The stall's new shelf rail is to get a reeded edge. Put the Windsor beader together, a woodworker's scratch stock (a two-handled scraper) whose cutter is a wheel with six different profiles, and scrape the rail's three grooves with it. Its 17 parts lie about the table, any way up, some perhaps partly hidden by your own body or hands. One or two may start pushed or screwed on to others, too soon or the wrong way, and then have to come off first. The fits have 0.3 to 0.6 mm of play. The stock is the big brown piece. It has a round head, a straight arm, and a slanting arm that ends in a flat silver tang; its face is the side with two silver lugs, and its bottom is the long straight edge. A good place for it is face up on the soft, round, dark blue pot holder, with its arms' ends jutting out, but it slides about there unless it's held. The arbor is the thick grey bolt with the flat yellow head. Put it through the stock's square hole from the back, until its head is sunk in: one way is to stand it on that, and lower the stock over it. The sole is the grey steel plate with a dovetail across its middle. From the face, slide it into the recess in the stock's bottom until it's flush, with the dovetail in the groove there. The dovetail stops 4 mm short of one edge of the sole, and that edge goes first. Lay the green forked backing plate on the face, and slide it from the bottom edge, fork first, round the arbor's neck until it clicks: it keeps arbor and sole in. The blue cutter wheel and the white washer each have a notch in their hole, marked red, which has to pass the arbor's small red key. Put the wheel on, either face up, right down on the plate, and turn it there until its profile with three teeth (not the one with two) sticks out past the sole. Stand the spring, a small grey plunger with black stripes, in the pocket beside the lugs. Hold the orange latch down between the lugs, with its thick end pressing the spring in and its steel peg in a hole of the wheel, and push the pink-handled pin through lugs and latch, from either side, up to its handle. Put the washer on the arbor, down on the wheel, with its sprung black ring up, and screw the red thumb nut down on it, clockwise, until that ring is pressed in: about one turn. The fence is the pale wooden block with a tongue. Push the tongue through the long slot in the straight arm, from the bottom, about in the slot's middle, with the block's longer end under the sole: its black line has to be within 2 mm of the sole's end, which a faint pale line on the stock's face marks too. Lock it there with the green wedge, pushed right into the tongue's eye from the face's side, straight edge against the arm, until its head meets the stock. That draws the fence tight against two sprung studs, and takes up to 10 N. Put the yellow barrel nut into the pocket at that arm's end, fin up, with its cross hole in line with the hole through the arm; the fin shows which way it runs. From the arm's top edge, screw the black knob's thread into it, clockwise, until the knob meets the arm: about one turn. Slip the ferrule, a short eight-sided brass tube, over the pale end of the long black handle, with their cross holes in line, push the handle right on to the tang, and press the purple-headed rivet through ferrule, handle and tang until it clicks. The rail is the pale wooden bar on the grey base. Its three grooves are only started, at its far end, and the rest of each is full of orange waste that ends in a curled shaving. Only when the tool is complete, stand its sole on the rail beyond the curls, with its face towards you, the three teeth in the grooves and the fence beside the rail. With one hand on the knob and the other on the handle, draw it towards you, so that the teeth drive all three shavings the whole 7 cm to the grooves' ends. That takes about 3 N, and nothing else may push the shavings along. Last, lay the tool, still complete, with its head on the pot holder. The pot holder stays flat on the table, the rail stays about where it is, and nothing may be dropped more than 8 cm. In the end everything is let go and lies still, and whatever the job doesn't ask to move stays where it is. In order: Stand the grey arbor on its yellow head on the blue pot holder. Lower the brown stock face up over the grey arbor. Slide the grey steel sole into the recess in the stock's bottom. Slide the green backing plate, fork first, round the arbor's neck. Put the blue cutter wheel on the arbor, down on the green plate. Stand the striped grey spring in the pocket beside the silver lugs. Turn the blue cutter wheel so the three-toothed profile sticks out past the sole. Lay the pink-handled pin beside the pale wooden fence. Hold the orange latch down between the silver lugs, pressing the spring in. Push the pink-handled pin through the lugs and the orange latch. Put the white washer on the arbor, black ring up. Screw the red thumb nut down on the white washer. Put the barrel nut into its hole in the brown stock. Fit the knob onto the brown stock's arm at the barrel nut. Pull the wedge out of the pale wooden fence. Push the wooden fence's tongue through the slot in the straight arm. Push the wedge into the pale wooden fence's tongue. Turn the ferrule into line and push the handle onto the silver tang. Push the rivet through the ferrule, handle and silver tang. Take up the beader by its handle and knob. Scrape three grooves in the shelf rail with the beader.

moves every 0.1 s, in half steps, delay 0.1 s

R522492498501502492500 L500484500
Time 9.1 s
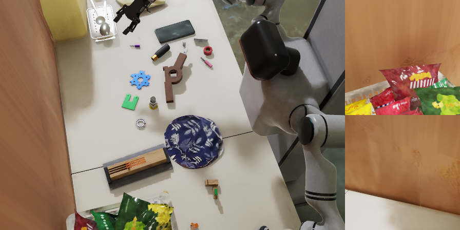C563 R453786490432558455446502584064e554759510 L493754286418556515518501598064e589743296

R544484495503506484500 L500468500
R558478498504508478500 L498464500
R566478497506508475500 L500470500
R562478499506506477500 L500476500
R562476499506508477500 L500486502474518506500
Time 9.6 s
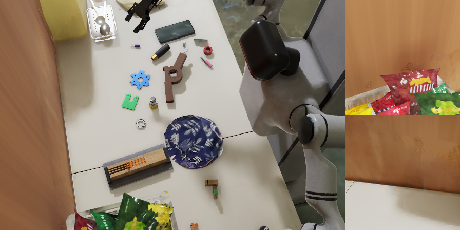C563 R466781488442571461453511588064e556754515 L493747285419556514518501598064e588740294

R564474497506510477500 L500496502451536510500
R560474498509508479500 L500498500449534510500
R562476497509510479500 L500500498449534510500
R564472497508510477500 L500502500445538510500
R560474496509508479500 L500502500450534508500
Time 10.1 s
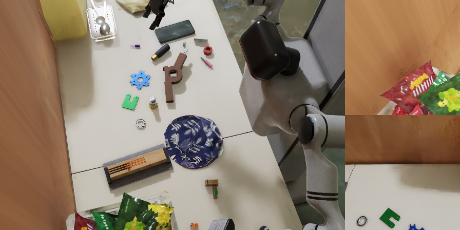C563 R483775487454584470466516593064e555744521 L493746286418556515546549574064e589739294

R560472496509508479500 L500500500448534508500
R564472495509510479500 L500500500445538510500
R560474498509510481500e512418529 L500500500449536510500
R560474498509508481500e520408529 L502500500449536510500
R566474501510512477500 L502500500445538510500
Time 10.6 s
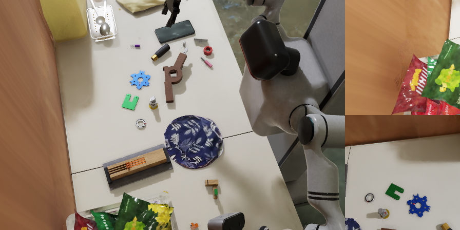C563 R499768485468592478479516597064e554728526 L493746286418556515558579522064e590738294

R562474497511512479500 L500502500451534510500
R562474497513510481500e510410505 L500500500449534510500
R566472497513510479500e516402501 L500500500445538510500
R562476499513512479500 L500502500448536508500
R562474497513512481500 L500500500448536508500
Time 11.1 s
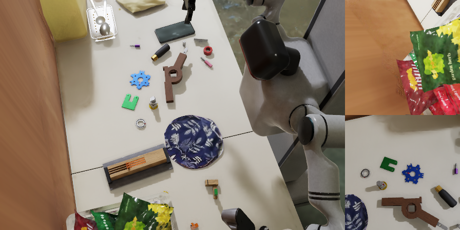C563 R515762484485598489494510599064e557707528 L493746286418556515547579462064e590738294

R566472497513512481500 L500500500443540510500
R558476498513510483500e515428483 L500500500451534510500
R548480498511510485500e517434483 L500500500441540510500
R546482499511510485500 L500500500425552514500
R528488500505506492500 L500500500423554514500
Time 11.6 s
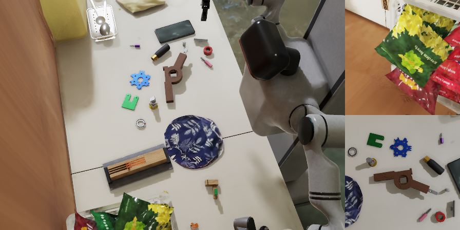C563 R529756483499600499505501600064e558693525 L493745286419556515513542410064e591737293

R508496501 L500502500423554514500
L500500500421554516500
L500500500423554514500
Re510490497 L503508514450534504500
Re512490497 L506512528477512494500
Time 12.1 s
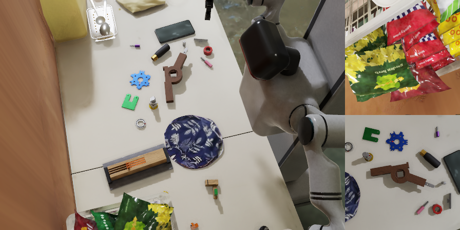C563 R530756483500600499506501600064e558690524 L493746287419557515467478408064e591736293

L511522545479510485500
L514528553472514480500
L512528559470518480500
L512526557470518480500
L514528559472518480500
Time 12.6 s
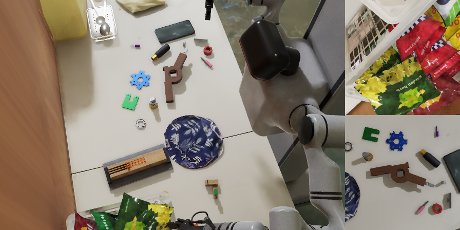C563 R531756483500600500506500600064e559689523 L496753301432572510452465420064e588731292

L512526559472518480500
L514528559474520480500
L516526559474522480500
L511514535485512489500
Re508490497 L511514535485512489500
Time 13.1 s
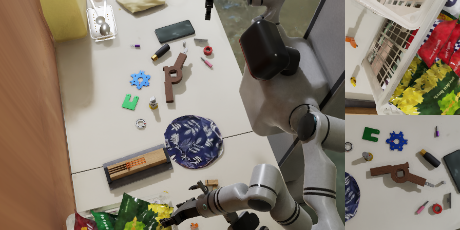C563 R531756483500600499506500600064e560689523 L500760315445584504434460436064e579724291

Re510490495 L521532547481516483500
L515520541485516487500
L519522537487514487500
L525532546487516483500
L521528545489516487500
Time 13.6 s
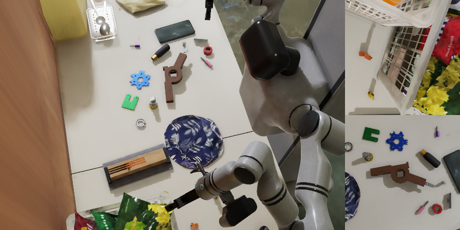C563 R531756483500600500506500600064e561688523 L506768325459591498421463451064e570720294

L523528544489516487500
L532538548487516485500
L530534548489518485500
L529536546489518485500e460486523
L534540548489516485500e458486525
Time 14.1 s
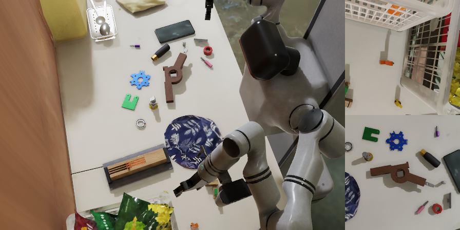C563 R531756483500600499506501600064e561688523 L513777336471595493411470465064e559719299

L536538550491518485500
L520522533495512490500
L522526532495512490500
L533536538491514487500
L540542549491518485500e453498544
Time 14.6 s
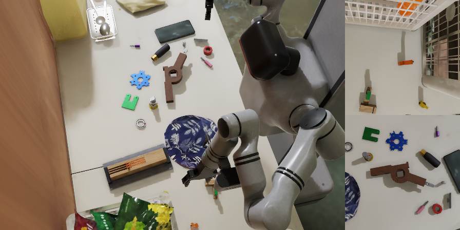C563 R531756483500600499506501600064e561688523 L521786346481597489405479478064e549719306

L525526534495512490500e470488528
L523526534495512490500
L533538540493514484500
Re508492497 L538542549495518482500
Re508492497 L524528532497512490500
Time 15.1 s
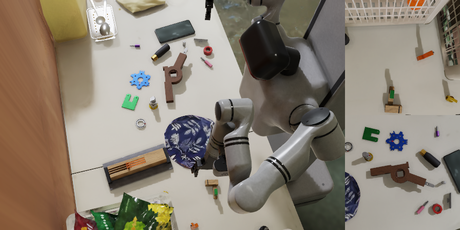C563 R530756483500600499506501600064e561688523 L530795355492598485401490491064e541721316

L522526530497510490500e478504534
L526530532495510488500e475504542
L527528536497512488500
L524524528497510490500
L518518523497508492500
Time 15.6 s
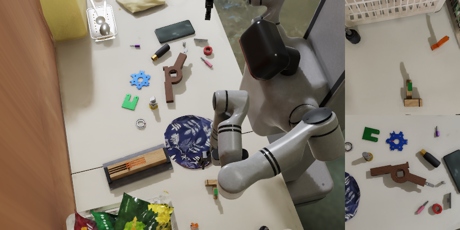C563 R531756483500600500506500600064e562687523 L536801362499598482400499499064e535724325

L513516519498506494500
L511512515498504494500
L509510513500504496500
L509510511500504496500
L509510509500504496500
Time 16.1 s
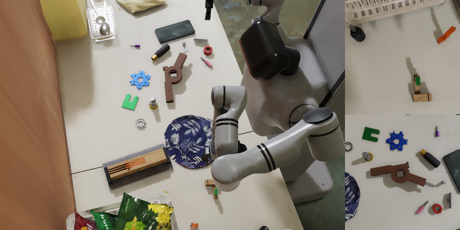C563 R531756483500600499506501600064e562687523 L539804366503598480400504503064e533727330

L507510510500504496500
L507508510
L505504508
L502502504
hold
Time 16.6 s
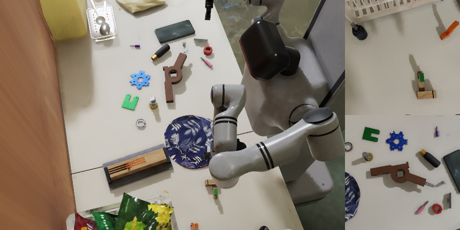C563 R531756483500600499506501600064e562686522 L540806367504598480400505505064e533728331

hold
R487518487
R476538474
R470548468502498502474
R467550466502498502474
R465550466502498500483
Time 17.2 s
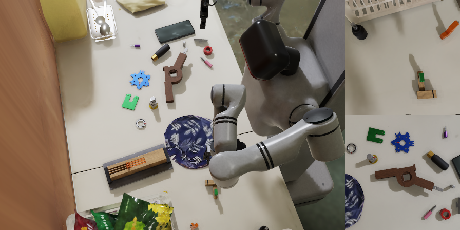C563 R525765476500600498505502600042e559677514 L540806367504598480400505505064e533728332

R476532480
R479532484
R474546472
R470554470
R483538483
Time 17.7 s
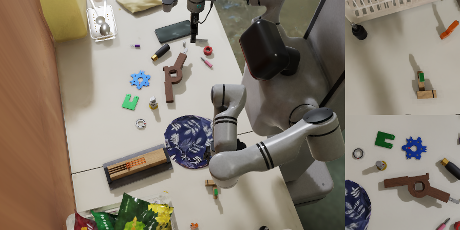C563 R517776467500600498504502600039e551662494 L540806367504598480400505505064e533728332

R483538483504500498500
R474548472
R470556468
R483538483
R481538481
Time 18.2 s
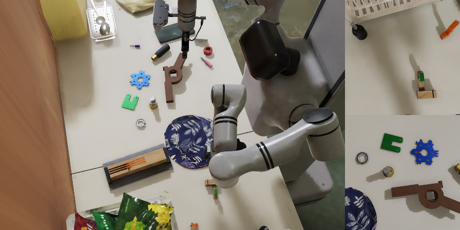C563 R511786461500600500504500600039e537662478 L540806367504598480400505505064e533728332

R472546470500498500500
R469554466
R483540481
R482538479
R474546470
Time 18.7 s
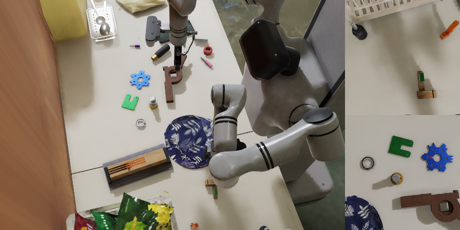C563 R504797453500600499503501600039e525668468 L540806367504598480400505505064e533728332

R467554464
R482540479
R484538479502498498500
R478540476
R478538476
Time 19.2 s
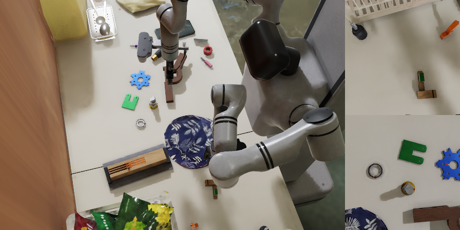C563 R497808445500600499502501600039e517677461 L540806367504598480400505505064e533728332

R487532485
R489524487
R491520489
R493516490
R496514494
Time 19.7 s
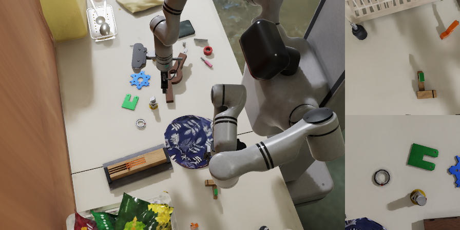C563 R494814442500600500502500600039e513684456 L540806367504598480400505505064e533728332

R496512494
R494510494
R494510494
R494510494
R498506496
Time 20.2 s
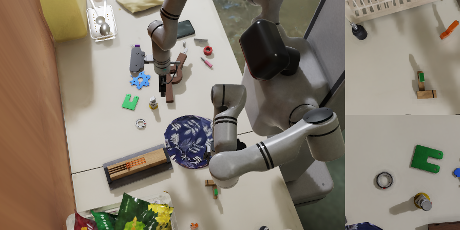C563 R492816440500600500502500600039e512687455 L540806367504598480400505505064e533728332

hold
hold
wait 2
R486516501
R472532502498498500500
R466544504
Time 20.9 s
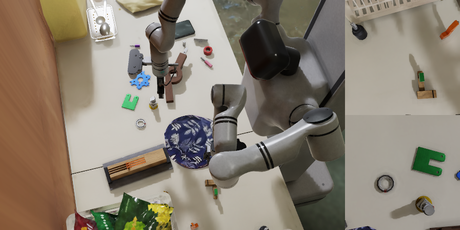C563 R489819439500600499501501600039e510691455 L540806367504598480400505505064e533728332

R470546506
R480534503
R490528503
R490528501
R496520502
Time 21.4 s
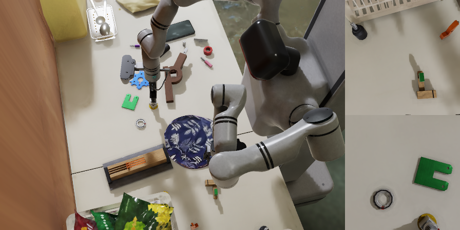C563 R483828440500600499502501600039e507700456 L540806367504598480400505505064e533728332

R500518502
R500518500
R500518500
R500516500
R498516500
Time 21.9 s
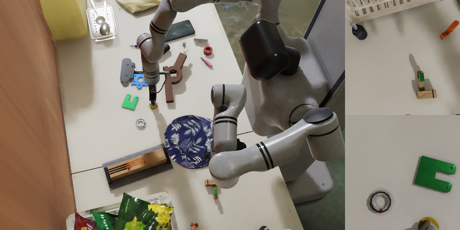C563 R483832440501600499502501600039e506704456 L540806367504598480400505505064e533728332

R500516500
R500512500
R500508500
R498508500
R498506500
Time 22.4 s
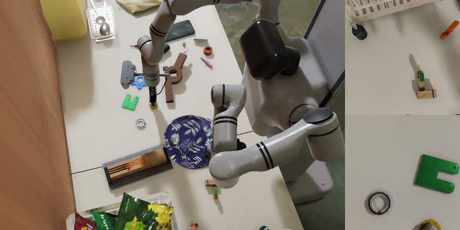C563 R483835440501600499502501600039e505707455 L540806367504598480400505505064e533728332

hold
hold
hold
R500500500500498500462
R500500500500498500462
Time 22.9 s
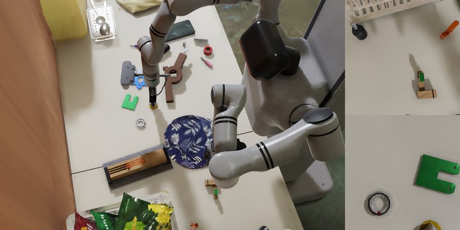C563 R483836440501600499501501600025e505707455 L540806367504598480400505505064e533728331

R500500500500500500475
R500500500500500500481
R500500500500500500481
R500500500500500500481
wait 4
R500478500 L497492480
R500458500 L495484462
R501456492500494502490 L492478440
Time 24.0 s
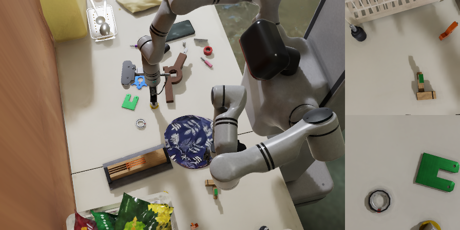C563 R484832440501600499501501600020e506705455 L539804364504598480400505505064e535727328

R507466483500486502490 L491474432
R509474483500486500490 L491474434
R513482479498482500490 L493474436
R520492474500474500490 L493474432
R522496470500474502490 L493476432
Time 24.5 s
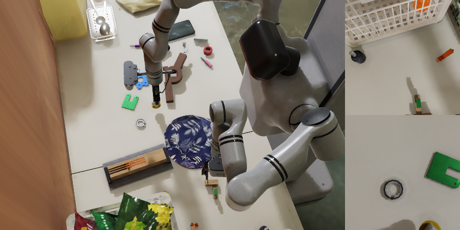C563 R487827436501600499485501599020e507699453 L537798348504598480400505506064e542721314

R524496466500472502490 L493474432
R526496466500468500490 L493472430
R522498470498474500490 L494478442
R526498468500472500490 L497482452
R531498462500464500490 L497484458
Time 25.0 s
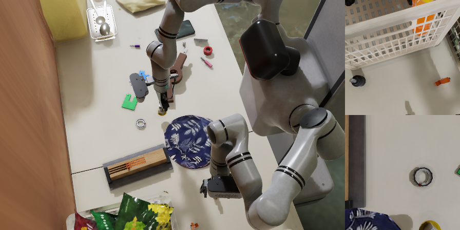C563 R493826428501600499461501592020e509697448 L535792334504598480400505506064e552715303

R537496453500458500490 L498490472
R537498457500460500490 L499496490
R537496455500460500490
R535498457500460500490
R537498457500460502490
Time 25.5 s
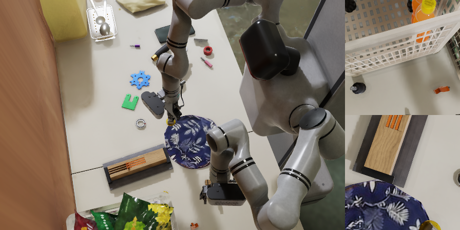C563 R502826416501600499431502572020e512697440 L535791330504598480400505505064e555714301

R537498459502460502490
R537496457502458500490 Le500490500
R535496457500460500490 Le500490500
R533498459500460500490
R535498459500460500490
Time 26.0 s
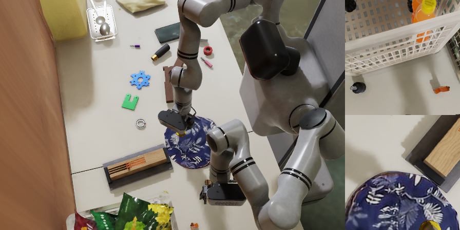C563 R511825405501600499410501543020e517697432 L535791330504598480400505505064e556713301

R533498459500462502490
R529498464500466502490
R518498479502478500490
R511510489502488500490
R507520491500490500490
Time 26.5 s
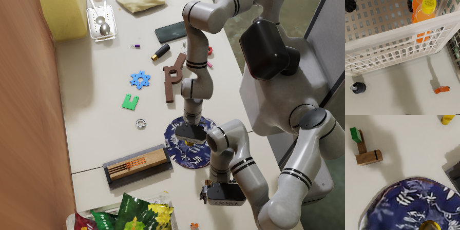C563 R517825397501600500402501520020e519699427 L535791330504598480400505505064e556713301

R509520491500490500490
R504518496
R502516498
R500516502
R500516502
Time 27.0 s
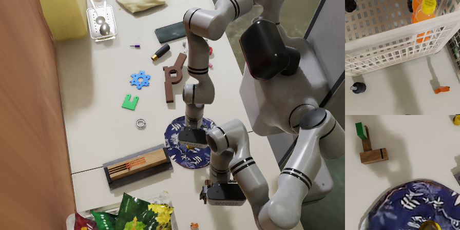C563 R519830396501600499401501516020e520703425 L535791330504598480400505505064e556712301

R500516502
R500512500
R498506502
hold
hold
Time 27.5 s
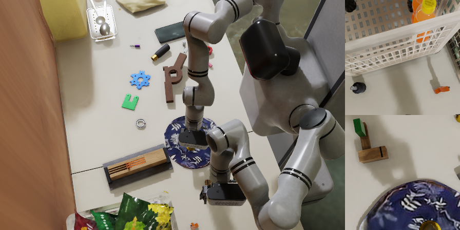C563 R519832396501600499401501516020e520705425 L535791330504598480400505505064e556712301

hold
R498506500
R500510500
R502508500
hold
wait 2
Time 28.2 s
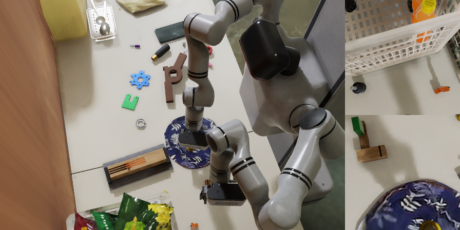C563 R519833396501600499401501516020e520706425 L535791330504598480400505505064e556712301

R500502502500500500514
R500502502500500500507
R500500502500500500505
hold
hold
hold
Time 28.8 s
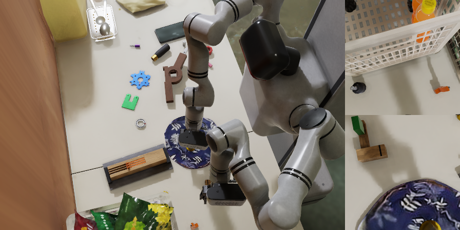C563 R519833396501600499401501516027e520704425 L535791330504598480400505505064e556713300

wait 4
R498476500 L497502516508504501500
R498452500 L492504531514508503500
R498454522496502502500 L489506545523510506500
R498468552494504502500 L488506555529512508500
R496482548 L493504539520508505500
R495490540494504502522 L494504531516506505473
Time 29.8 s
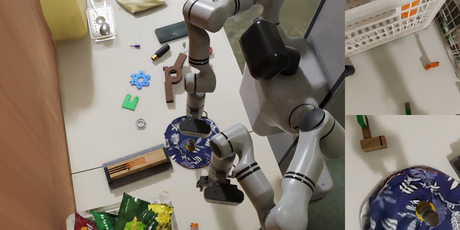C563 R519825404500600498402500518027e520695429 L532792341499600498401499514064e560715298

R498496556492506505522 L491504537519508507474
R499498572494504504514 L493506541521508507483
R499496540494500502500 L496504528514506505500
R501498540494502502500 L496504530514506505500
R500498554492504503500 L491504539519508507500
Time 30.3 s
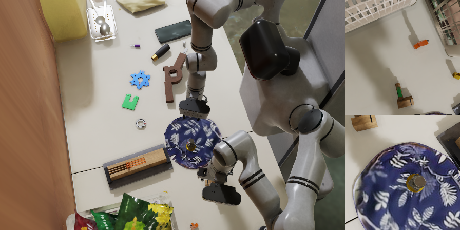C563 R518825418497600492403499523047e522691428 L530793349493599513403491521039e564719296

R505500572494502502500 L491504543521510509500
R505500542 L494504529515506507500
R505502544496504500500 L494504529515504507500
R502502558494504500500 L491504537517508509500
R506504576494506500500 L491504541519508509500
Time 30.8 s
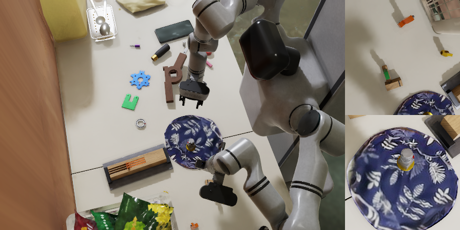C563 R518824434495599488403498525047e523693426 L527793358488595528405480526039e569724294

R505504548494504500500 L492502529514504505500
R505504548496506500500 L492502529515506507500e516536503
R502502560494504502500 L489502537517508509500e520544505
R503502574494508500500 L491506543521506509500
R505502548494508498500e460516563 L492502531515504507500
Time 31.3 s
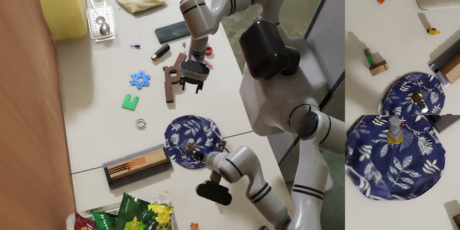C563 R518825450492598483404497528047e514701435 L525794368484589543409469529039e573733295

R503500546494506500500 L494502529515504507500
R500500560492504503500 L489502537517506511500
R503502574494508502500 L489504541519506511500
R502502548494506500500 L492504529515504507500
R500502548494506500500e486502581 L494504529515502507500
